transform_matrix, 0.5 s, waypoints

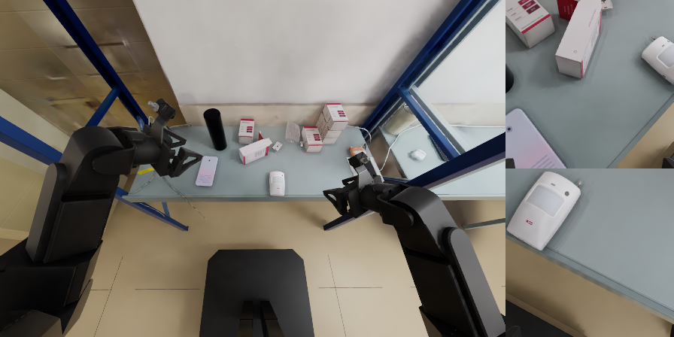R 402 -213 210, 56 30 -77, 47 -88 0, 69. L 470 183 300, 52 -52 -67, -71 -71 0, 69. Base. Camera 220 26 627, 51 -1 -86, -1 -100 0
right matrix: 0.681 0.467 0.563 0.402 0.360 -0.884 0.297 -0.213 0.637 0.000 -0.771 0.210; gripper: 0.069
left matrix: 0.474 -0.708 0.524 0.470 -0.477 -0.707 -0.522 0.183 0.740 -0.003 -0.672 0.300; gripper: 0.069
base: 0.000 0.000 0.000

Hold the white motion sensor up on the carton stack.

right matrix: 0.684 0.456 0.570 0.402 0.350 -0.890 0.293 -0.213 0.640 -0.001 -0.768 0.211; gripper: 0.070
left matrix: 0.489 -0.702 0.517 0.470 -0.472 -0.712 -0.520 0.183 0.733 0.010 -0.680 0.300; gripper: 0.070
base: 0.025 0.003 0.000
